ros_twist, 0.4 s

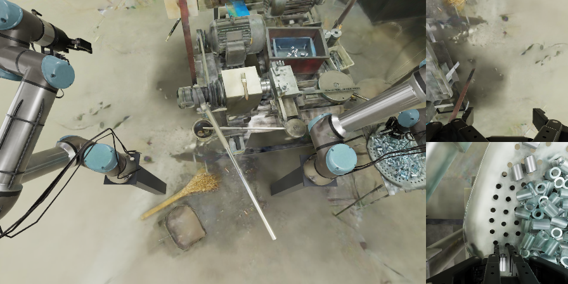R 245 -953 709, 8 8 -99, -98 -16 -10, 14. L 376 550 1204, 46 0 -89, 2 100 1, 88. Camera -237 12 1846, 34 2 -94, 1 -100 -2

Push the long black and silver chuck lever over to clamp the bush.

right_twist: {linear: {x: -0.004, y: 0.010, z: 0.106}, angular: {x: 0.00, y: -0.02, z: 0.00}}
right_gripper: {position: 0.000}
left_twist: {linear: {x: 0.000, y: 0.000, z: 0.000}, angular: {x: 0.00, y: 0.00, z: 0.00}}
left_gripper: {position: 0.088}
